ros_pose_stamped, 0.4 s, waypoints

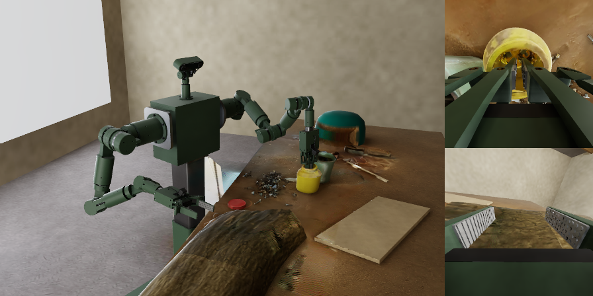R 561 -401 131, 99 8 -7, 9 -99 14, 85. L 607 251 78, 9 -2 -100, -18 -98 1, 9. Base. Camera 1446 -1314 841, -62 70 -34, 75 66 0
right_pose: {position: {x: 0.5614, y: -0.4008, z: 0.1314}, orientation: {x: 0.726, y: 0.083, z: 0.682, w: 0.022}}
right_gripper: {position: 0.0852}
left_pose: {position: {x: 0.6071, y: 0.2514, z: 0.0781}, orientation: {x: 0.995, y: -0.089, z: 0.047, w: 0.007}}
left_gripper: {position: 0.0088}
base: {forward: 0.0000, left: 0.0000, turn_left: 0.000}

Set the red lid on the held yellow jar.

right_pose: {position: {x: 0.5619, y: -0.4017, z: 0.1317}, orientation: {x: 0.727, y: 0.081, z: 0.682, w: 0.022}}
left_pose: {position: {x: 0.6071, y: 0.2514, z: 0.0821}, orientation: {x: 0.994, y: -0.092, z: 0.053, w: 0.007}}
left_gripper: {position: 0.0098}
base: {forward: -0.0002, left: -0.0002, turn_left: 0.000}
